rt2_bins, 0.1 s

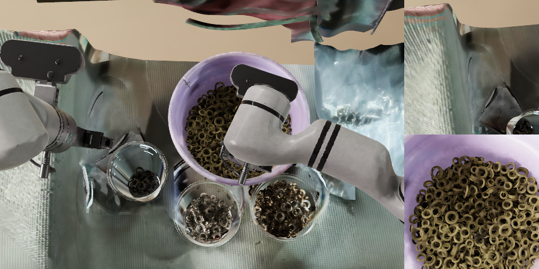R 350 -75 126, 9 -3 -100, -36 -93 0, 22. L 364 189 252, 20 -3 -98, -17 -99 0, 64. Camera 113 12 1063, 30 -1 -95, -4 -100 0

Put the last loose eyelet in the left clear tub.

0 132 126 123 128 128 128 167 128 128 128 128 128 128 0
